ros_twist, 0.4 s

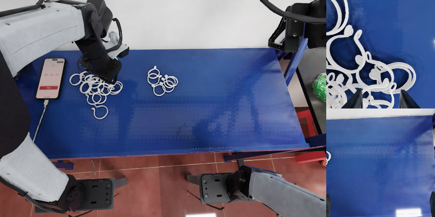R 271 -277 304, 45 0 -89, -2 -100 -1, 98. L 349 149 48, 1 0 -100, -54 -84 0, 38. Camera 51 -1 556, 34 -5 -94, -4 -100 3

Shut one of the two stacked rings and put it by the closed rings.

right_twist: {linear: {x: 0.000, y: 0.000, z: 0.000}, angular: {x: 0.00, y: 0.00, z: 0.00}}
right_gripper: {position: 0.098}
left_twist: {linear: {x: -0.001, y: -0.002, z: -0.034}, angular: {x: -0.01, y: 0.00, z: -0.01}}
left_gripper: {position: 0.038}
